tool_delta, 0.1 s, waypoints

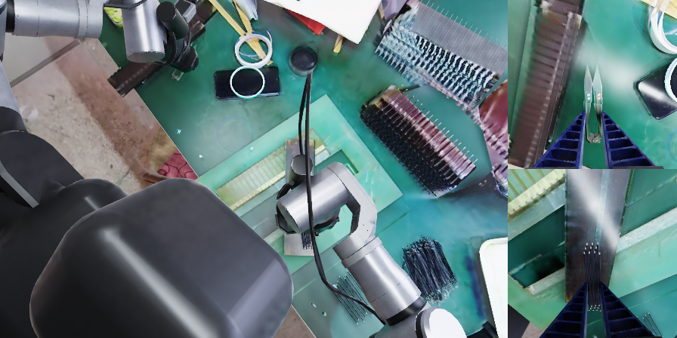R 111 1019 108, 0 100 0, 99 0 13, 18. L -170 1006 487, 11 97 23, 90 0 -44, 23. Camera 1057, 0 97 23, 100 0 0

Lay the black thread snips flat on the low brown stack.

R527498507500500508495 L513465506497500512487
